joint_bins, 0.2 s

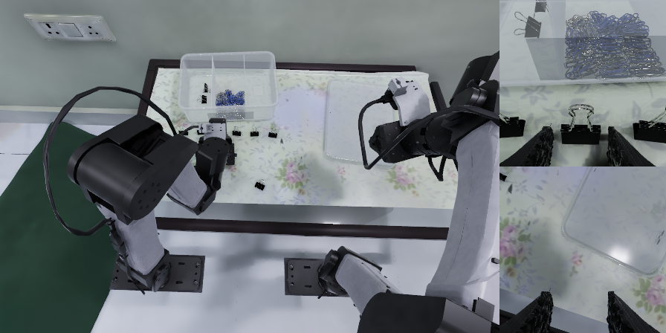R joints -26 72 70 -69 -16 -41, 256 -272 203, 41 12 -91, 30 -95 1, 38. L joints -28 112 21 62 -26 -12, 363 85 12, 89 0 -45, 0 -100 0, 38. Camera 6 -13 662, 38 1 -93, 3 -100 0

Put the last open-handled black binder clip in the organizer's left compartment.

128 128 128 128 128 128 102 128 120 129 118 128 127 109
